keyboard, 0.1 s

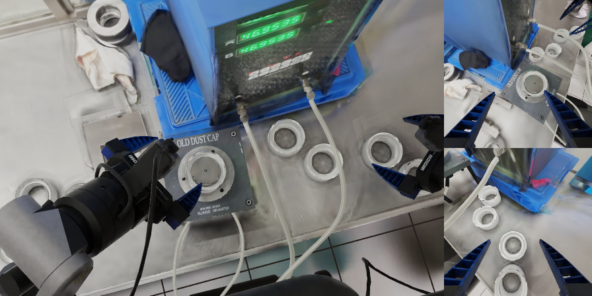R 318 899 170, -55 74 40, 58 0 81, 102. L -81 809 118, 49 73 47, 70 0 -72, 102. Camera 970, 0 98 18, 100 0 0

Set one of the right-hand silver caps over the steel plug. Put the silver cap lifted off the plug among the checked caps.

R> a1 f4 L> d13 f3 s1 e1
